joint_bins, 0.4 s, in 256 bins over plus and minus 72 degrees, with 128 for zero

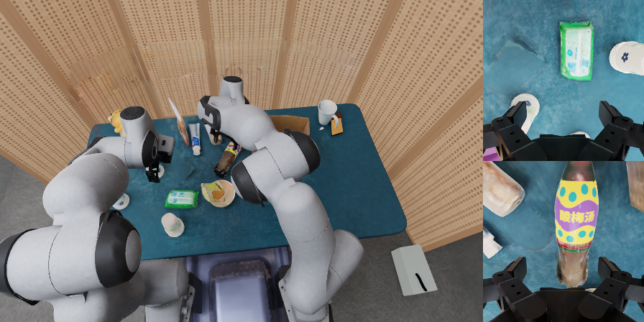R joints 39 35 -21 -97 28 117 -12, 575 17 111, -22 15 -96, -49 -87 -3, 85. L joints 1 -14 1 -148 3 131 51, 416 272 198, -4 4 -100, -99 10 5, 85. Camera -99 -30 1120, 50 -2 -86, -6 -100 -2

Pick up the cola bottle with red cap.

128 128 128 128 127 128 129 255 129 128 127 128 128 129 123 254
